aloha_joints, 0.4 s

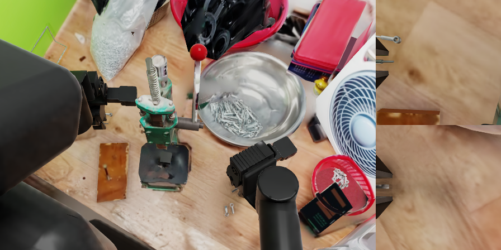R joints -9 -29 29 -84 -112 33 -76, 353 -211 21, 0 0 -100, -54 -84 0, 26. L joints -5 22 -35 -92 -57 61 -75, 343 231 19, 0 0 -100, -87 -49 0, 21. Camera 58 -206 947, 38 20 -90, 46 -89 0
[-0.092, 0.384, -0.605, -1.614, -1.003, 1.065, -1.311, 0.20, -0.165, -0.498, 0.514, -1.472, -1.955, 0.581, -1.320, 0.24]

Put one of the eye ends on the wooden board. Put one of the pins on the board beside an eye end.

[-0.094, 0.370, -0.598, -1.585, -0.991, 1.048, -1.284, 0.19, -0.175, -0.491, 0.528, -1.436, -1.938, 0.580, -1.290, 0.23]
